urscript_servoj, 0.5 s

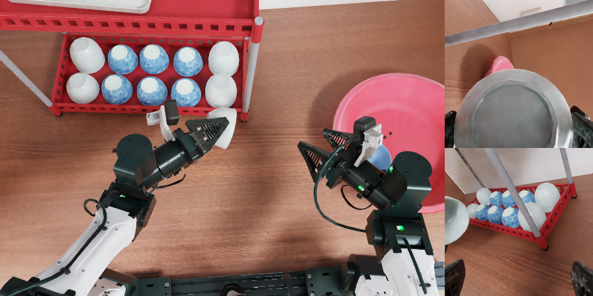R joints -9 42 20 3 -44 14, 271 -167 219, 77 59 -25, 46 -78 -44, 77. L joints -21 73 27 37 35 -70, 307 30 225, 55 -83 -14, -13 -24 96, 77. Camera 33 38 899, 33 -2 -95, -6 -100 0
servoj([-0.1549, 0.7260, 0.3404, 0.0566, -0.7661, 0.2392]) # right
rq_move(52) # right
servoj([-0.3681, 1.2689, 0.4644, 0.6409, 0.6113, -1.2197]) # left
rq_move(53) # left

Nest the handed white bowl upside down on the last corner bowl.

servoj([0.0123, 0.6140, 0.7225, -0.6576, -0.1347, -0.0905]) # right
rq_move(0) # right
servoj([-0.0856, 1.3480, 0.6242, 0.3023, 0.2359, -0.7603]) # left
rq_move(160) # left
